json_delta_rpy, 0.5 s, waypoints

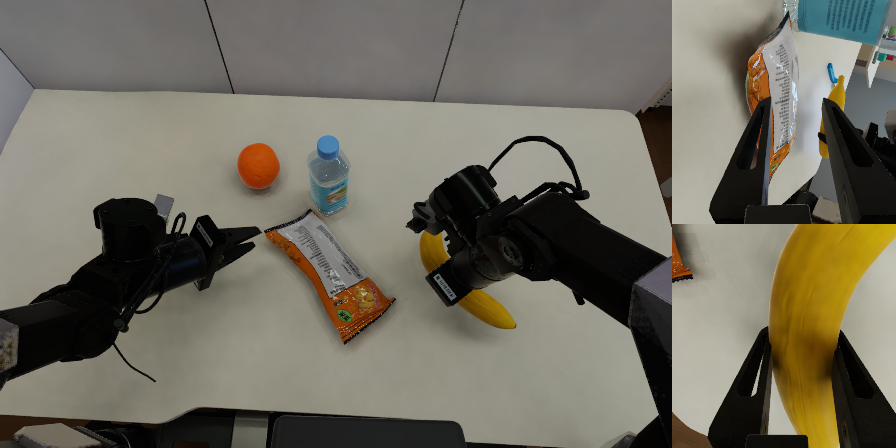R 263 -146 57, 13 12 -99, 63 -78 -1, 34. L 297 148 91, 56 -66 -50, 32 -39 86, 33. Camera 56 10 665, 43 2 -90, 5 -100 0

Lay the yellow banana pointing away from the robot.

{"right": {"position": {"x": -10.1, "y": -3.6, "z": -21.7}, "rotation": {"roll": -0.4, "pitch": -0.3, "yaw": -19.8}, "grip": 0.00}, "left": {"position": {"x": -0.1, "y": -0.1, "z": -0.3}, "rotation": {"roll": 0.1, "pitch": 0.1, "yaw": 0.0}, "grip": 0.35}}
